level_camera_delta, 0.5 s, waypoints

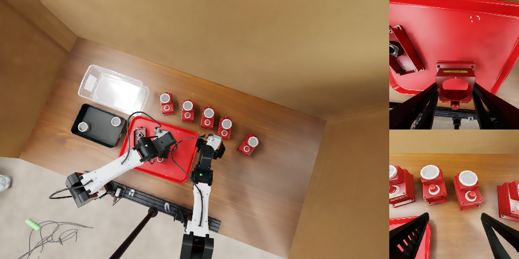R 91 842 37, 32 67 67, 92 -4 -40, 93. L -173 839 -12, -1 100 -1, 98 0 -20, 56. Camera 944, 0 99 11, 100 0 0

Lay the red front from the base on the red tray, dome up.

R594470471512512497501 L573522438500510499489
